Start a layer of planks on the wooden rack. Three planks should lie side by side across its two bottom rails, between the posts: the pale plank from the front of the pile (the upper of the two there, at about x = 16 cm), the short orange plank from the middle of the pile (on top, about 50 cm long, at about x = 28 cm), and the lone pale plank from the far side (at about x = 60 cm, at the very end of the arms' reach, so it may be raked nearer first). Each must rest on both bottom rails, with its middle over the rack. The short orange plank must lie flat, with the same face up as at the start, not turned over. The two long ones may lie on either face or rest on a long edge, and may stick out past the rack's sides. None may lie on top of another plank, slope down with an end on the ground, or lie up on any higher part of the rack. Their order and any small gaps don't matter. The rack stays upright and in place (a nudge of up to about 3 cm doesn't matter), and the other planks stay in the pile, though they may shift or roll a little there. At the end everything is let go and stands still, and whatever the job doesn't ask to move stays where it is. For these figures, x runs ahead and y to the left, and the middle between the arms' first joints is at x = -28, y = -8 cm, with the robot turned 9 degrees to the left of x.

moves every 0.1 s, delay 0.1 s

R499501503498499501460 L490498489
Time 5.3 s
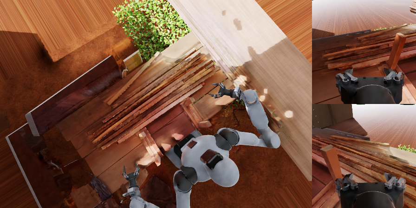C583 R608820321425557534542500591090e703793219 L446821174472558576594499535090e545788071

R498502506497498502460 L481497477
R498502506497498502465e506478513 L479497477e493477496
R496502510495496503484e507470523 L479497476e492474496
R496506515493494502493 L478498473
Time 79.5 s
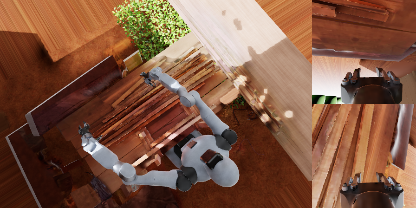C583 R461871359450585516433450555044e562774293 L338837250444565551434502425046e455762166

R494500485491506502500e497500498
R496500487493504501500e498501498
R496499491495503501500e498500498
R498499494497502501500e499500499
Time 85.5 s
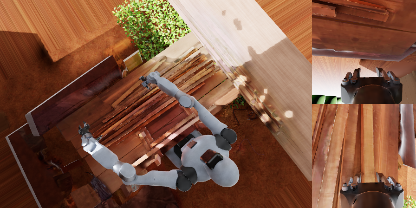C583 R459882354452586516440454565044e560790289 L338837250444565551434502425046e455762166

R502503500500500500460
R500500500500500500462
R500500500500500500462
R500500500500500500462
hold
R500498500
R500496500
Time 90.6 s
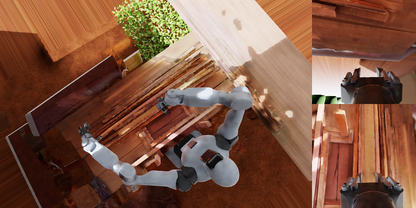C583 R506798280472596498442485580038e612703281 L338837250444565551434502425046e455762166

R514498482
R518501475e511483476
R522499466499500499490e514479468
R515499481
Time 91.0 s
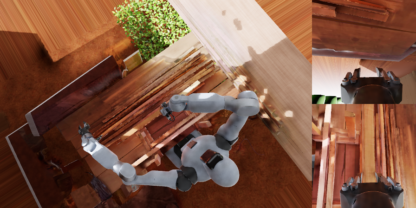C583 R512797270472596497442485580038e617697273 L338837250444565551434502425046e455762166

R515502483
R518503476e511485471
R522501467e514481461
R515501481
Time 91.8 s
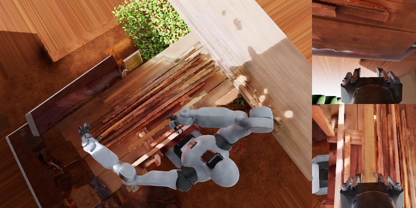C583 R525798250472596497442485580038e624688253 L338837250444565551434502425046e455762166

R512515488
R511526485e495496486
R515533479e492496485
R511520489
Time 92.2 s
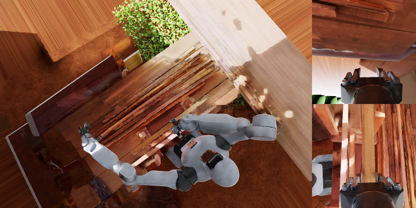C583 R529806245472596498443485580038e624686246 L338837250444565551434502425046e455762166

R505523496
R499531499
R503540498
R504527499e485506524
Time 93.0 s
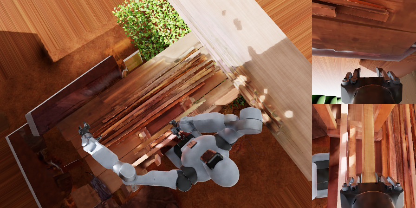C583 R528828245471596499442484580038e609689256 L338837250444565551434502425046e455762166

R503526500e484517536
R499532498
R501539498
R503527499e483522532
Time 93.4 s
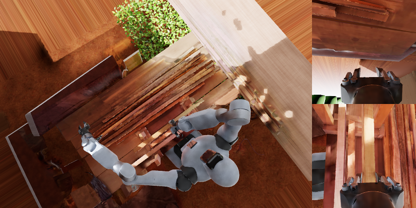C583 R528840245472596498442484580038e600696267 L338837250444565551434502425046e455762166

R503527500e486527538
R499532497
R501536497
R501526500e486528528
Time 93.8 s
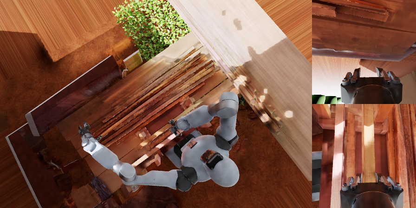C583 R528852246472596498442485580038e592705277 L338837250444565551434502425046e455762166

R501521500e493529531
R499520496
R500519496
R501516498e494521517
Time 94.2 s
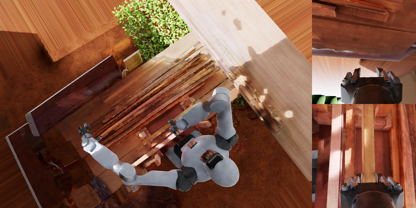C583 R528859246472596498442485580038e587714285 L338837250444565551434502425046e455762166

R501513499e499521519
R500510497
R499507497
R500506498
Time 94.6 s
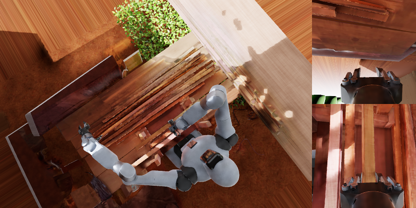C583 R528863246473596498442485580038e586719289 L338837250444565551434502425046e455762166

R501506498e501511510
R501506499e501513511
R500505497
R499505498
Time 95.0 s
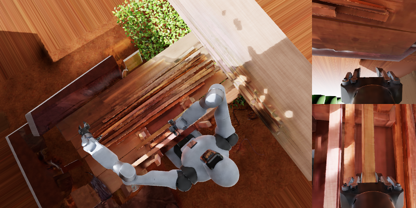C583 R528865246473596498442485580038e585722291 L338837250444565551434502425046e455762166

R500504498
R500503498
R500502498
R500502498
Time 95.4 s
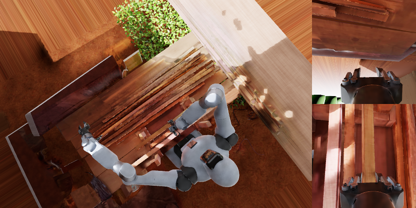C583 R528866246473596498442485580038e585723292 L338837250444565551434502425046e455762166

hold
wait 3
R500500500500500500514
R500500500500500500508
R500500500500500500507
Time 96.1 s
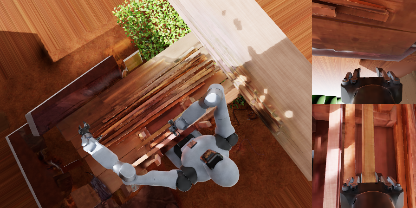C583 R528866246472596498442485580044e584724292 L338837250444565551434502425046e455762166

hold
hold
hold
R501493500
R501486500
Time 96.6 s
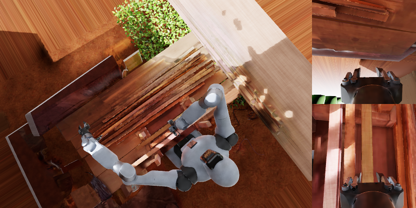C583 R528866246472596498442485580044e586722292 L338837250444565551434502425046e455762166

R500473500
R500465500
R499476500
R500492499e505491494
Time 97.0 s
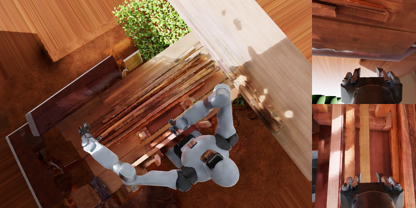C583 R527855247472596498442484580044e591717290 L338837250444565551434502425046e455762166

R503500498e499496496
R503500500
R503501500
R502501499
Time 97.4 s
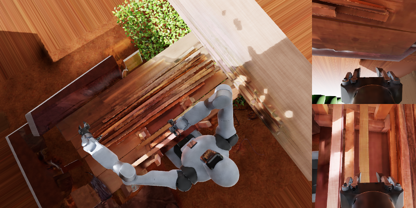C583 R527855246472596498442485580044e593715289 L338837250444565551434502425046e455762166

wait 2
R499496502e504498499
R492484508500499500500e512491497
R483466516e524483493
R476448523501499502500e533478490
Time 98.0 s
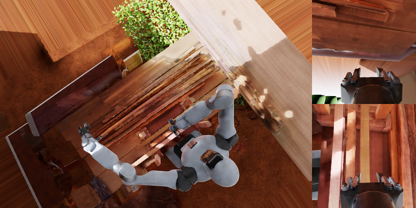C583 R527849248474597497441487580044e597712287 L338837250444565551434502425046e455762166

R476436525e539477487
R480431525e540479486
R485432521501502502500e537482486
R490443515501502502500e531487488
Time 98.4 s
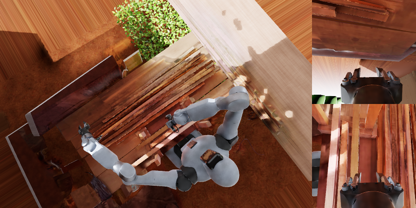C583 R521825257474597497441487580044e610704282 L338837250444565551434502425046e455762166

R493462509e520492492
R497483504e509498498
R498495502e503502503
R499499502e502504505
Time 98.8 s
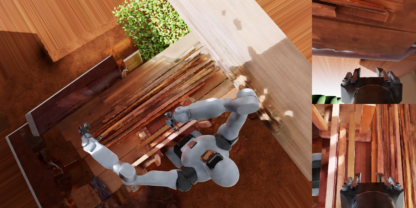C583 R519815258472596498442485580044e616701279 L338837250444565551434502425046e455762166

Re502504505
Re502504505
Re502504505
Re502504505
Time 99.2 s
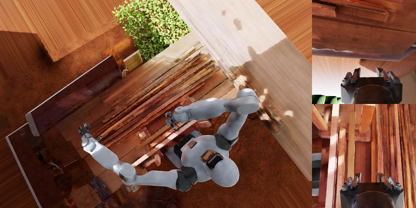C583 R519815259472596498442485580044e616701279 L338837250444565551434502425046e455762166

Re502504505
Re502504505
Re502504505
Re502504505
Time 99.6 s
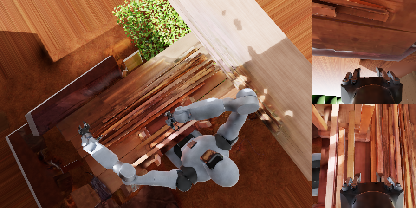C583 R519815259472596498442485580044e616701279 L338837250444565551434502425046e455762166

Re502504505
Re502504505
Re502504505
Re502504505
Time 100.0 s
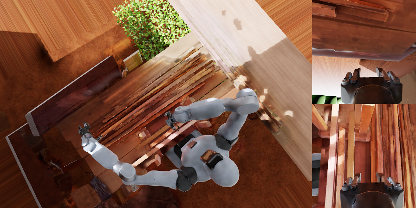C583 R519815259472596498442485580044e616701279 L338837250444565551434502425046e455762166

done
